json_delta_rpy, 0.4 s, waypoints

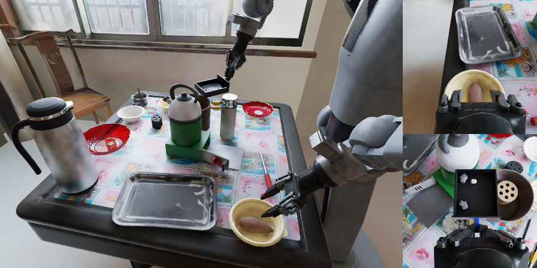R 425 -215 253, 30 14 -94, 63 -77 9, 9. L 266 273 106, 61 0 -79, 0 -100 0, 56. Camera 352 675 599, 16 -81 -57, -98 -20 0

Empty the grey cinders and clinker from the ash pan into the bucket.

{"right": {"position": {"x": 102.0, "y": -93.1, "z": -23.3}, "rotation": {"roll": -11.1, "pitch": -1.4, "yaw": 15.7}, "grip": 0.00}, "left": {"position": {"x": 0.0, "y": 0.2, "z": -0.1}, "rotation": {"roll": -0.1, "pitch": 0.0, "yaw": 0.0}}}
